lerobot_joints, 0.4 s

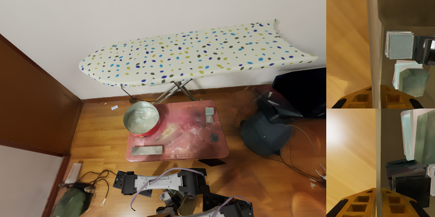R joints 114 186 78 21 6 59, -94 25 84, 8 8 -99, 81 -59 2, 3. L joints -76 175 67 20 8 36, 46 -40 134, -12 -7 -99, -92 39 9, 2. Camera 59 2 1206, 49 19 -85, 20 -97 -11
{"right_j1.pos": 113.7, "right_j2.pos": 186.4, "right_j3.pos": 77.6, "right_j4.pos": 21.0, "right_j5.pos": 6.5, "right_j6.pos": 59.4, "right_grip.pos": 3, "left_j1.pos": -76.4, "left_j2.pos": 175.4, "left_j3.pos": 67.4, "left_j4.pos": 20.1, "left_j5.pos": 8.3, "left_j6.pos": 36.3, "left_grip.pos": 2}

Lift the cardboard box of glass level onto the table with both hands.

{"right_j1.pos": 115.0, "right_j2.pos": 178.0, "right_j3.pos": 69.9, "right_j4.pos": 20.7, "right_j5.pos": 6.5, "right_j6.pos": 58.5, "right_grip.pos": 0, "left_j1.pos": -77.1, "left_j2.pos": 166.9, "left_j3.pos": 58.8, "left_j4.pos": 21.3, "left_j5.pos": 8.1, "left_j6.pos": 33.0, "left_grip.pos": 0}
